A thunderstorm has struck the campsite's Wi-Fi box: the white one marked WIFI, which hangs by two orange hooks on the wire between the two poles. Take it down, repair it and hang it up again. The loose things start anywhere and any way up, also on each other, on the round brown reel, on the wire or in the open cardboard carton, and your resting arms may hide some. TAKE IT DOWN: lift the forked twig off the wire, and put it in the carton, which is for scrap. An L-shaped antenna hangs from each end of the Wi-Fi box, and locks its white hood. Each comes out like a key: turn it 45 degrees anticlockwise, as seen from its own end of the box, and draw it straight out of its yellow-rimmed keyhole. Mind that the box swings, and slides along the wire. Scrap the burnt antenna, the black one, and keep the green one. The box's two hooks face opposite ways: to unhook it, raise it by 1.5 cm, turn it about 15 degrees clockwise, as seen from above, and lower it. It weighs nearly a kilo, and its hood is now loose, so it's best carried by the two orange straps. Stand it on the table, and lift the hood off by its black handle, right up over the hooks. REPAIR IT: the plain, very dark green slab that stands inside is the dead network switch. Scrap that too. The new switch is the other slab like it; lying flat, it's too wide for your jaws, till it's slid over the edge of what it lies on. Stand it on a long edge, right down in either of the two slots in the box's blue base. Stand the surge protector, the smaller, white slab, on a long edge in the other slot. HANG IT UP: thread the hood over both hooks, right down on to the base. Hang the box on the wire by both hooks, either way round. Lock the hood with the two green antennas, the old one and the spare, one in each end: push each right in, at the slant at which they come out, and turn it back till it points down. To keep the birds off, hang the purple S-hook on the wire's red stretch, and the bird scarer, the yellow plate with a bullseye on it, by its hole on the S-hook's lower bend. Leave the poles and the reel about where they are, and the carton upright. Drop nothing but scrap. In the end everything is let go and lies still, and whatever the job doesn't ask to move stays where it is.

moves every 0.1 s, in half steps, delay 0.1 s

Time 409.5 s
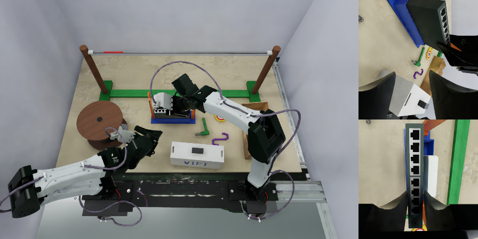C561 R495708375446581523499472596025 L478708344526552582538417540058

R503512494
R504512496
R504512496
R503514497494498497490
R503516497493498498490
R501520501490498498490
R501524504486500500490
R504528510483500500490
R505532514480500500490
R508534514477502497490
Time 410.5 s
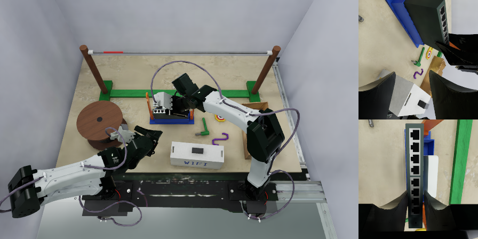C561 R494709375443580519499476597025 L478708344526552582538417540058

R512536516476502495490
R518536513476502492490
R518540513475502494490
R518540510475502494490
R520542512475502494490
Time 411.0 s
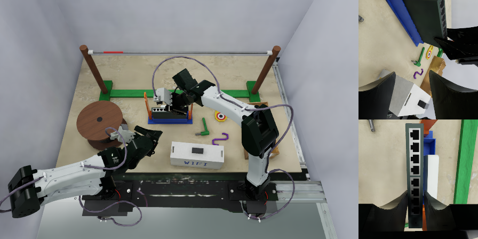C561 R493711377440580511499486599025 L478708344526552582538417540058

R521542510475502494490
R521540510475500494490
R522532506479500492490
R522520506483500494490
R523514503487500493490
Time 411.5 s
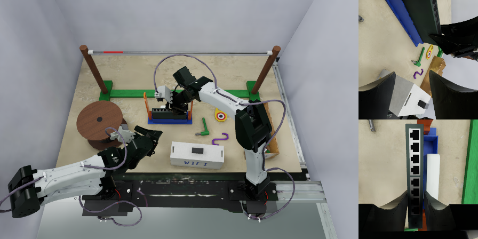C561 R493715379440580503499496600025 L478708344526552582538417540058

R523514501490500493490
R523514501490500493490
R523514501490500493490
R523514501490500493490
R523514501492502491490
R523514501492502491490
R523514501492502491490
R523514501493500493490
R523514501493500493490
R523514501493502493490
R523514501492502491490
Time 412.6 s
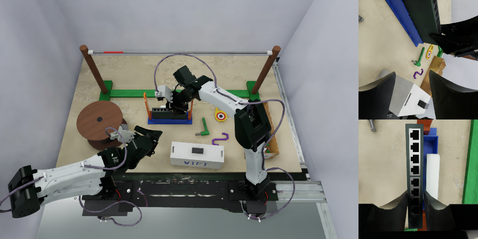C561 R493715379440580502499497600025 L478708344526552582538417540058

R523514501493502493490
R523514501492502491490
R523514501493502493490
R521514499493502493490
R521514499493502493490
R523514501493502493490
R523514501493502493490
R521514499493502493490
R521514499493502493490
R521514499493502493490
R521514499493502493490
R521514499493502493490
R521514499493502493490
R518514499495502491490
R517514498495500491490
R517514498497502491490
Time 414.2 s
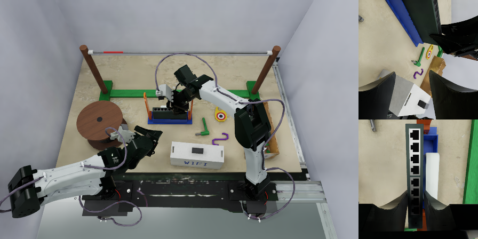C561 R493715379439580500499499600025 L478708344526552582538417540058

R517514498497502491490
R517514498497502491490
R517514498497502491490
R517514498497502491516 L504500499500502506500
R517514498497502491516 L507498496501504510500
R516506499497502491516 L517492492504508521500
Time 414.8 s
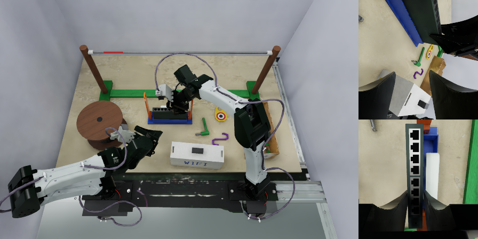C561 R494716379440580499499500600038 L478709344526552581539417540058

R510494499 L524484491505512531500
R504472502500502497500 L533470491509516538500
R498448504 L531468489510518546500
R494424506506502500500 L529474487513520551507
R491412503507504502500 L526478484514522556507
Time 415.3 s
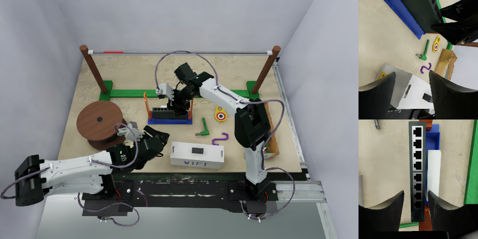C561 R494710379441580499499501600040 L486706340525555580559426532059

R500408497506512500500 L523480484516520554507
R509408492504520499500 L522480485514520553500
R513420490503522497500 L513482490513514543500
R524410494507532499500 L522482488512514544500
R533394497511540503500 L532480481510514546500
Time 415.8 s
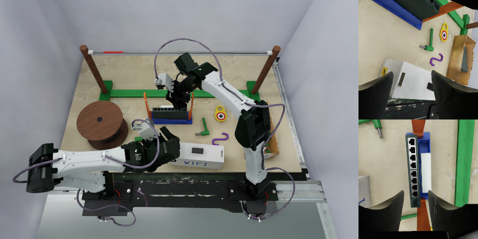C561 R495699380441581503506501600040 L493703336522557579580443519066

R528404498513536505500 L527482485509512538500
R537404507517542509500 L534484478507512543500
R546416514517548509500 L535488475507514548500
R538442514514540506500 L529486481508510540500
R545444518517544509500 L535492473507514543500
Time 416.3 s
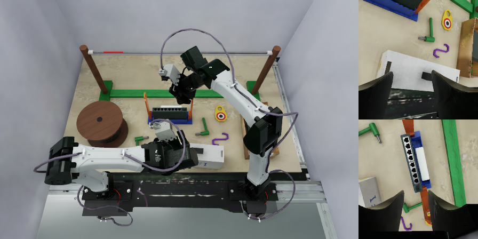C561 R501686379441579519526497596040 L506700330519560578592461508066

R548444524518548513500 L528494468509514547500
R540456522515540510500 L522490476510510540500
R543440525519544515500 L530496468512514541500
R543432528524548519500 L522502465513514548500
R555434523524554522500 L529502472514514547500
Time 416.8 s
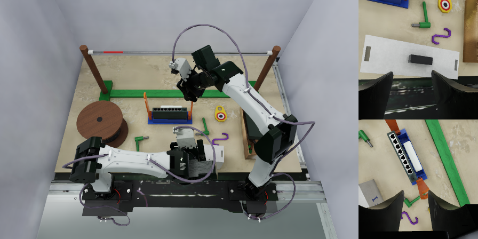C561 R509680380443575534546495589040 L514701323514561578598480498066

R560428523523560525500 L530508477515516544500
R560422523526560528500 L503510497513510534500
R559424524526560530500 L490502515511506526500
R559430521526560530500 L487492518510502516500
R560434520525560532500 L490490518510502510500
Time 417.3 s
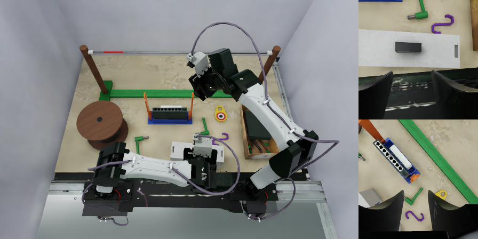C561 R520672380448565555570495571040 L520704319511561578599495490066

R560434520526558533500 L491490514508500509500
R562436518527558535500 L491490514508500509500
R559442524530558535500 L493490513510500507500
R557446528532558533500 L493490513510500507500
R554452534533560532500 L493490513508498506500
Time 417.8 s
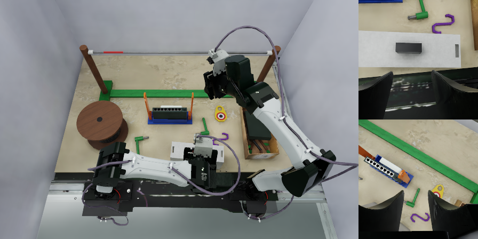C561 R530666379458553574587501549040 L520704319511561579599496490066

R553456538535560531500 L491490514507498507500
R554458537537562531500 L491490514507498507500
R554458534539562532500 L493490513507500507500
R557454528540560533500 L493490513507500507500
R557450523542560535500 L493490513507500507500
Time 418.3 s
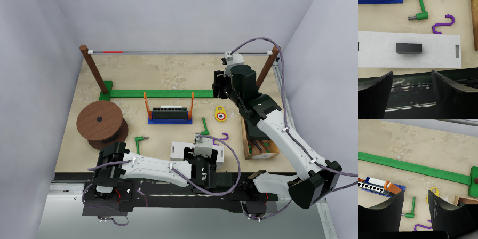C561 R539667383478540589597507521040 L519704319510561579599497489066

R556448515542556538500 L493490513508498506500
R552448511540552536500 L494490511508498506500
R545452507536544532500 L493490513508498506500
R538454505533540529500 L493490513507498504500
R534460501528534526500 L493490513507498504500
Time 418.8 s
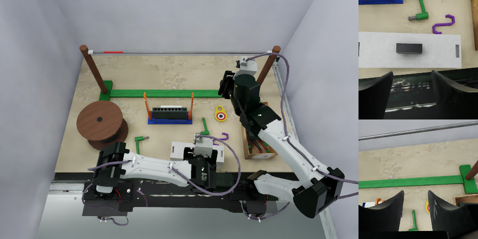C561 R547664384496524597598518500040 L519704319510561579599497489066

R533466499526532525500 L494492511507498504500
R533468497525530523500 L494492511507498504500
R526472495522524520500 L494492511507498504500
R523472495521522519500 L494492511507498504500
R523472495521520519500 L494490511507498504500
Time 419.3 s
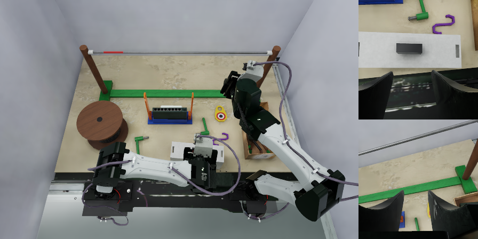C561 R550663384505518598596525490040 L519704319510560579599497489066

R520476495518518516500 L494492511506498506500
R514478495515514513500 L496494510504498504500
R511478495514512512500 L496496507
R510478496512510510500 L496496507
R509480495512510510500 L496496507
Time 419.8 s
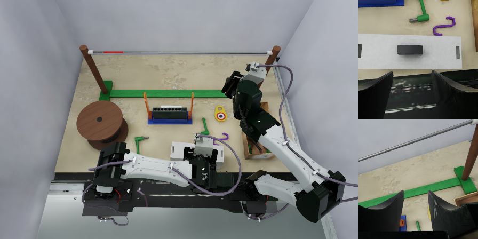C561 R552662384508516598595528488040 L519703320509559580599499489066

R509480495512510510500 L497496506
R509480495512510510500 L498496507
R509480495512510510500 L498496507
R509482495512510510500 L498496507
R507482496511508509500 L498496507
R507486496510508507500 L498496507
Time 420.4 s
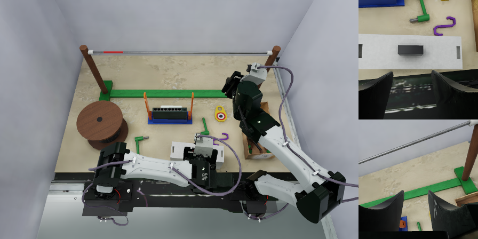C561 R552661384509514599595530487040 L519703320509559580599499489066

R506488497507506507500 L498496507
R506490497506506506500 L498496507
R506488497506506506500 L497496506
R506488497506506506500 L497498506
R506490497506506506500 L497498506
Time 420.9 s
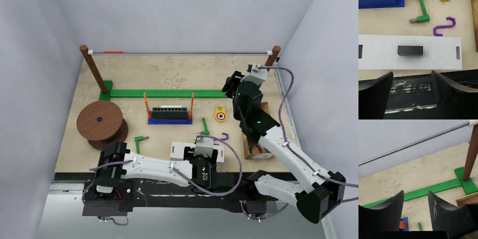C561 R552661384510513599594530487040 L519703320509559580599499489066

R506488497507506504500 L497498506
R506488497507506504500 L498500504
R506490497507506504500 L498500504
R506488497507506504500 L498500504
R506490497507506504500 L498498504
R506490497507506504500 L498498504
R506490497507506504500 L498498504
R506490497507504504500 L498500504
R506490497507504504500 L498500504
R504490496504504504500
R504490499504504504500
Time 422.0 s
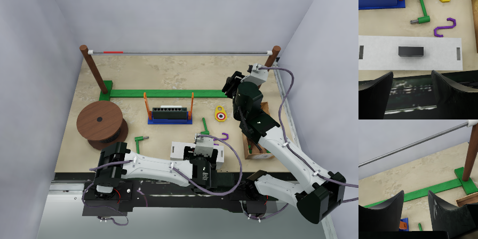C561 R552661384510512599594531486040 L519703320509559581599500490066

R504492499504504504500
R504492499504504504500
R504492499504504504500 L498502507
R504492499503504503500 L500506514
R504492499503504503500 L499512528
R503492497503504503500 L502518534
R503492497503504503500 L501522533
R503492497503504503500 L499522525
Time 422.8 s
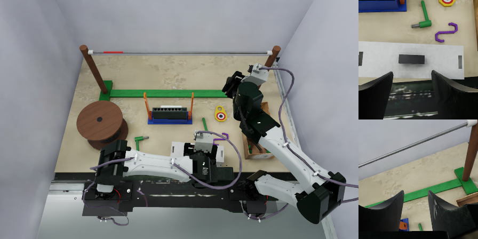C561 R552661384511512599594531486040 L519705326506558581600500492066

R504492499 L502516517
R504492499 L502514514
R503492500 L502510514
R501492499 L501510513
R501492499 L500510508
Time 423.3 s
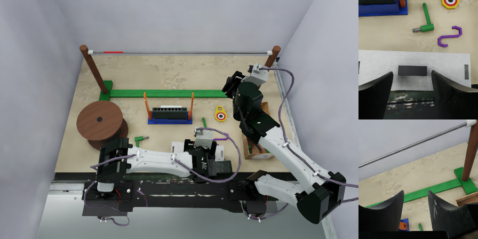C561 R552661384511512599594532485040 L519708330506558581600501492066

R501492499 L500510508
R501492499 L500506503
R501492499
R501492499 L497502497
R503492500 L496502496
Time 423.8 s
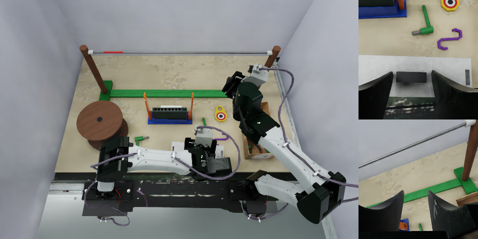C561 R552661384512512599594532485040 L519709331506558582600501492066

R501492501 L494502494
R501492501 L494502494
R500494500 L494502494
R501494501 L494502494
R500494500 L494504494
R500494500 L494502494
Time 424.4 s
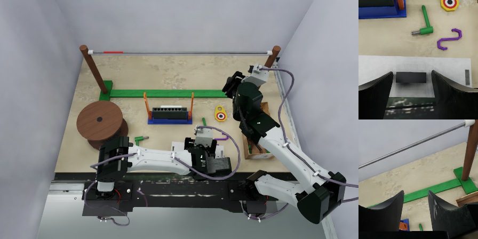C561 R553661384512512599593532485040 L519709332507557582600500491066

R500494500 L496502496
R500494500 L497502494
R500494500 L494502494
R500494500 L494502494
R499494501 L494502494
R499496501 L494502494
R499496501 L494502494
R499496501 L497502494
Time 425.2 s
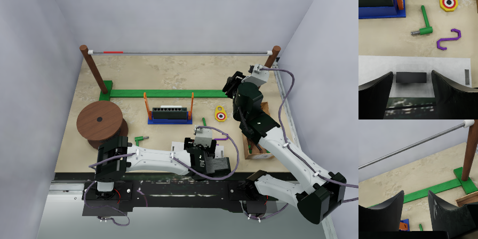C561 R553661384512512599593532485040 L519709332508557582600500491066

R499496501 L497502494
R499496501 L500502494
R499496501 L500502494
L502502496
L502502496
L502502496
L500502494
L500502494499500501460
L500502494499500501460
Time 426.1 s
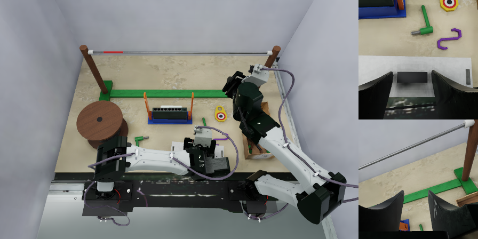C561 R553660384512511599593533485040 L519709331508557582600500490055

L502502496499500501460
L502502496497500500460
L502502496499500501460
L502502496499500501460
L502502496
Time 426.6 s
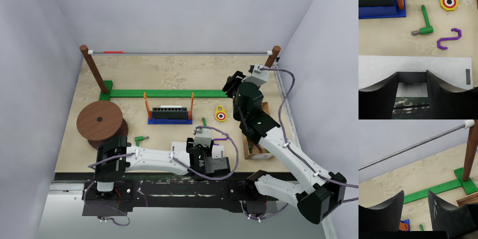C561 R553660384512511599593533485040 L519709331508557582600500490046

L502502496
L502500496
L502500496
hold
L502500496
L502500496
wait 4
